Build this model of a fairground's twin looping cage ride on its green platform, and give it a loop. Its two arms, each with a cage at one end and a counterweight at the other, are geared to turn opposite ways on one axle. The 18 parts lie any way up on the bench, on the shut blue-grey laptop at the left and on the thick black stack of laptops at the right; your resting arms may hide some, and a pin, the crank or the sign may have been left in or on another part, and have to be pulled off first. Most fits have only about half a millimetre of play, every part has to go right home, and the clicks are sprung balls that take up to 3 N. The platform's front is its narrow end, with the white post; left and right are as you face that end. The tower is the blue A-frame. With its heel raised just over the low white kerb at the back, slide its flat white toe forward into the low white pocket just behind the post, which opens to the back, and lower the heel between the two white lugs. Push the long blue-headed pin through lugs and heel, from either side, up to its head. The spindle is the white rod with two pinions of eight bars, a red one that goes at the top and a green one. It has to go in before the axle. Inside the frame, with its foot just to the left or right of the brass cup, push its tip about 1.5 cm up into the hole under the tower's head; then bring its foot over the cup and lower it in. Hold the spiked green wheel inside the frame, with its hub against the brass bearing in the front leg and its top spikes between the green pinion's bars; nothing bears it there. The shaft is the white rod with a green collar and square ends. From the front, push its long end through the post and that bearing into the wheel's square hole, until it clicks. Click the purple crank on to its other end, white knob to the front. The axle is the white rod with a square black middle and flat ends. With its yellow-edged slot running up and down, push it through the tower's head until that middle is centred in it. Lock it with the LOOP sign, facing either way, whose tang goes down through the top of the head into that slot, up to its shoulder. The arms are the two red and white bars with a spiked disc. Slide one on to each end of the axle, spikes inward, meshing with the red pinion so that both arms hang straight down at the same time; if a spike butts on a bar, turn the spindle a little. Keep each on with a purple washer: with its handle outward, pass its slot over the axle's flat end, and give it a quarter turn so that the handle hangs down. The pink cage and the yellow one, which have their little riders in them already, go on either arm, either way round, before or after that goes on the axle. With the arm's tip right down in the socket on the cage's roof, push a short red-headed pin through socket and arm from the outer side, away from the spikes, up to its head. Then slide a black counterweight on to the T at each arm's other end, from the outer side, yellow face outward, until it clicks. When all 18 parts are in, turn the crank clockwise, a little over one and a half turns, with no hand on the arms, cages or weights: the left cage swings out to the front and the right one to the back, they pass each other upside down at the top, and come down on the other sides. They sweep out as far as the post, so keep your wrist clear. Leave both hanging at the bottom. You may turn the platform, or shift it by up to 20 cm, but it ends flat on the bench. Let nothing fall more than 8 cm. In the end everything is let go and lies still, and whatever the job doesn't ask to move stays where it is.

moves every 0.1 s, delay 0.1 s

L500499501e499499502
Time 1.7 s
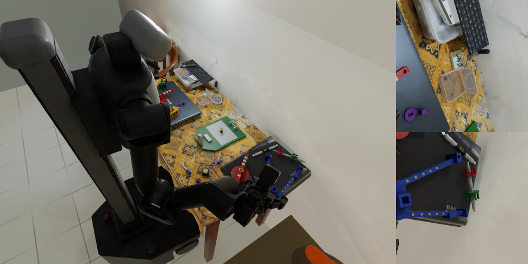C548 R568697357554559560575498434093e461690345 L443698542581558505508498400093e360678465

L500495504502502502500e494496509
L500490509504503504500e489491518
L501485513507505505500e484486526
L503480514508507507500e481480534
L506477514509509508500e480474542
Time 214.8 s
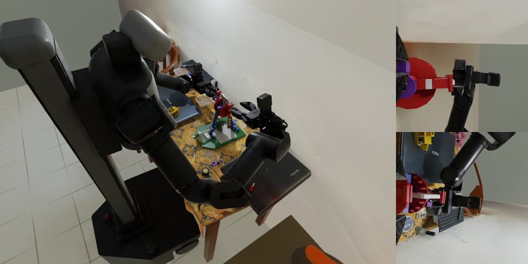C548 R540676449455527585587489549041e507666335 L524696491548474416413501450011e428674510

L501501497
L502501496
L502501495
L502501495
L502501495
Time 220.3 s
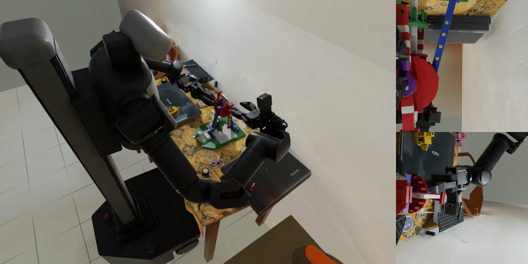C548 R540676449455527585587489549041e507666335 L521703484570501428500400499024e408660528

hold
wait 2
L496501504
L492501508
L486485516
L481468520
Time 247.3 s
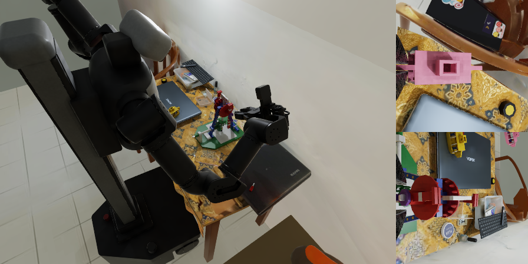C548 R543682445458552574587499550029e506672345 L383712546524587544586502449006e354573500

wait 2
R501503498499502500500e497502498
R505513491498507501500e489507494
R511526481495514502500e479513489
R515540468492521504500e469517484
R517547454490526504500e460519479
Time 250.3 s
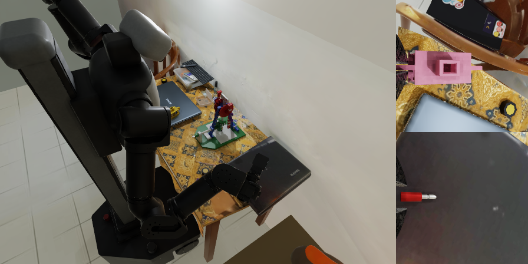C548 R555728369527587542585500447025e461680323 L383712545524587544586502449006e355573500

R501504503
R502504503
R502504503
R502503503
R501501502
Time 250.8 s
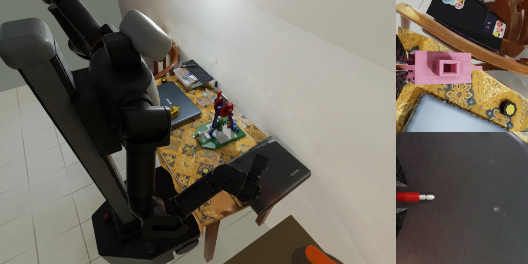C548 R555730370527587542585500447025e461681324 L383712545524587544586502449006e355573500

hold
hold
hold
R500500501500500500475
R500500501500500500475
R500500500500500500483
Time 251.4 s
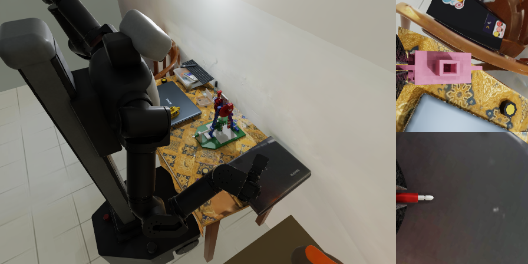C548 R555730371527587542585500447014e462681324 L383712545524587544586502449006e355573500

R501500500500500500489
R501500500500500500489
R500500500500500500489
R500476500
R500453500
R505438500
R504439500
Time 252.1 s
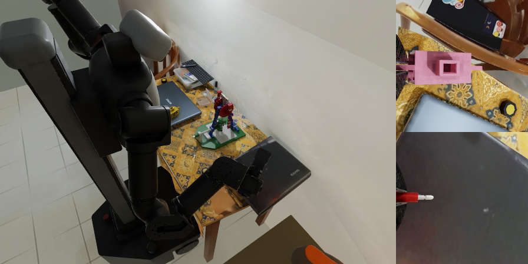C548 R554715371525587543585502447011e467677320 L383712545524587544586502449006e355573500

R504463500
R503487500
hold
hold
L520504495498505498495e501504506
L569512477494517493495e504515523
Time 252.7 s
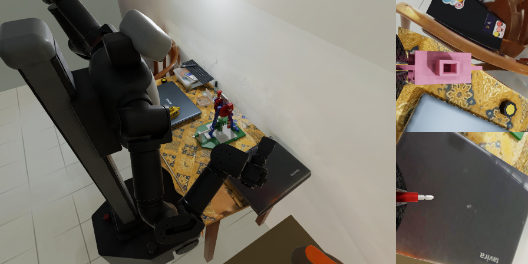C548 R556706371527587542585500447011e474673316 L385712545525587543585501447006e356575503

L626516449490531486495e510530542
L655508419488540481495e515541552
L598500443493526487495e511528533
L586489437494524486495e513529528
L586482427495526485495e515533530
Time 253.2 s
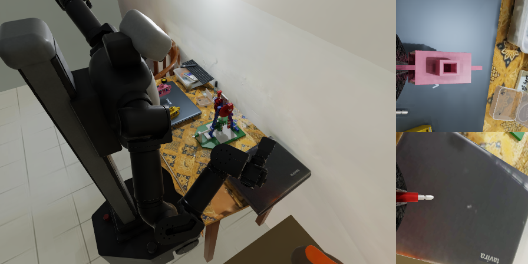C548 R555706371526587542585500447011e473673316 L438716517557581509546477414006e360587517

L577477430494523485495e514530525
L530488471498509494495e506512510
L506498494
hold
hold
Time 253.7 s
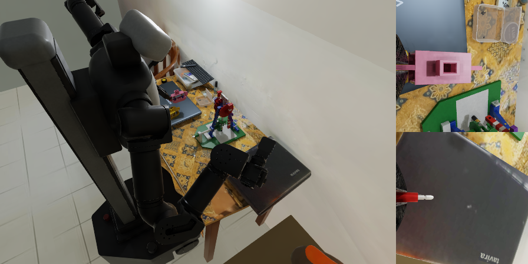C548 R555706371526587542585500447011e473673316 L457710500568573494525469408006e364596525

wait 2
L504499493498502499495e501504502
L515498474494507496495e505514508
L528495450489512491495e510530516
L537489427485518486495e516545521
L539480410482521484495e522555521
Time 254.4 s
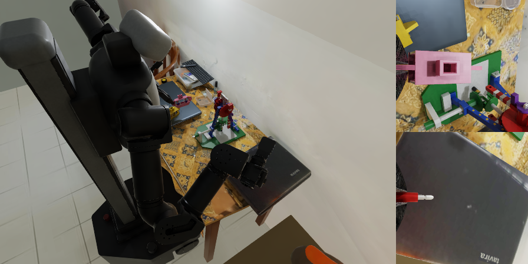C548 R555706371526587542585500447011e473673316 L465708485572565477510457410006e367603528

L536469401480522482495e527562518
L530458398478523480495e530566512
L522451403478522480495e532565505
L514448415481520481495e532559499
L507450430484517483495e528550495
